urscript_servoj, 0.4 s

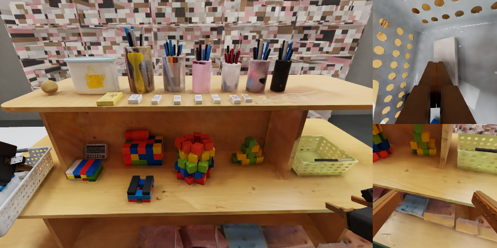R joints 138 -69 62 149 17 -108 -146, 437 -376 111, 85 23 -47, 26 -96 0, 72. L joints -60 18 61 -93 -120 37 73, 636 608 36, 58 -30 -76, -81 -34 -48, 0. Base. Camera 132 -3 482, 89 3 -45, 2 -100 -1
servoj([2.4042, -1.1993, 1.0766, 2.5952, 0.3017, -1.8860, -2.5408]) # right
rq_move(0) # right
servoj([-1.0479, 0.3107, 1.0692, -1.6270, -2.0898, 0.6458, 1.2724]) # left
rq_move(255) # left
set_base([0.000, 0.000, 0.0000])

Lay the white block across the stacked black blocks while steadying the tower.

servoj([-1.1081, 0.2970, 1.1000, -1.6571, -2.0434, 0.7255, 1.1973]) # left
set_base([0.000, 0.000, 0.0005])
